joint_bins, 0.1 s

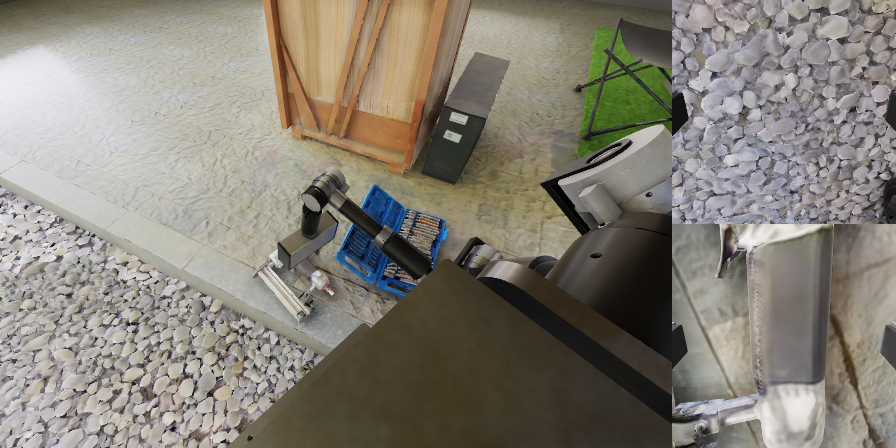R joints 118 -75 -104 -89 18 101 13, 549 -320 72, 20 0 -98, 1 -100 0, 79. L joints -112 -87 103 -111 -10 132 -17, 531 415 212, -1 0 -100, -1 -100 0, 82. Torso joints 0. Base. Head -42 50. Camera 126 -53 822, 48 -43 -77, -67 -74 0

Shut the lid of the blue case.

129 128 129 125 128 131 128 247 128 128 128 128 128 128 128 255 128 128 128 128 128 128
